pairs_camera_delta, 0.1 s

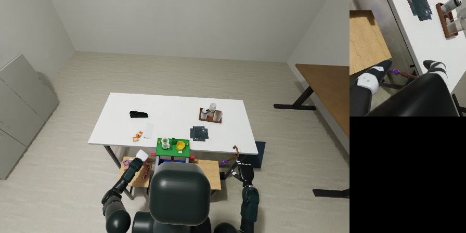R 385 312 1031, -27 -18 95, 44 -90 -4, 48, tips 10 64 189, 26 128 188, 7 87 132, -14 98 127, -34 112 121. L -246 363 1282, -2 59 81, 25 -78 57, 43, tips 9 94 187, 0 142 196, 15 94 146, 37 102 140, 57 114 132. Camera 1134, 2 -62 -78

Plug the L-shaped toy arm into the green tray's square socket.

R: position x=+11 y=+5 z=-2 rotation rx=+0.1 ry=+0.9 rz=+0.3 grip=+6 thumb thumb_x=+0 thumb_y=+1 thumb_z=+0 index index_x=+0 index_y=-1 index_z=+0 | L: position x=+0 y=-1 z=+0 rotation rx=+0.3 ry=-0.2 rz=-0.3 grip=-2 thumb thumb_x=+0 thumb_y=+0 thumb_z=+0
